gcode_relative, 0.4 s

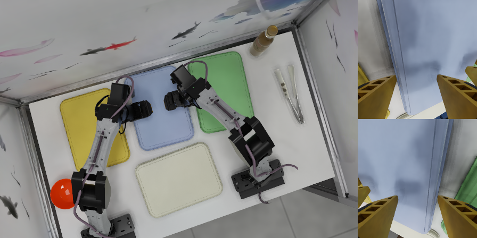R 374 -117 41, 2 33 -94, -8 -94 -33, 74. L 389 45 40, -2 -33 -94, -8 -94 33, 75. Camera 230 -65 1212, 7 -3 -100, -34 -94 0

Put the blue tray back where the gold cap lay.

T1 G91 G1 X-0.4 Y-4.8 Z-10.9 A-1.2 B0.2 C-0.5 S73.1
T2 G91 G1 X0.8 Y5.7 Z-11.5 A1.4 B0.0 C0.5 S73.5
